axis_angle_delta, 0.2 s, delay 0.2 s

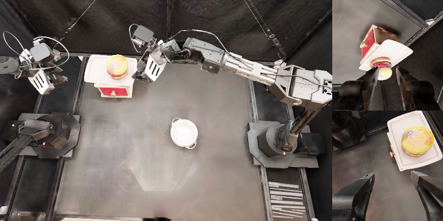R 180 102 291, 9 74 -66, 95 -26 -16, 56. L 172 382 251, 47 -41 -78, 80 58 18, 30. Camera -199 -5 871, 37 0 -93, 4 -100 2

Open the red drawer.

right position: -1.9 0.5 2.6; rotation: -0.01 -0.84 0.54 11.0; gripper: 5.9
left position: -2.2 -1.4 0.8; rotation: 0.35 -0.56 -0.75 19.0; gripper: 3.5
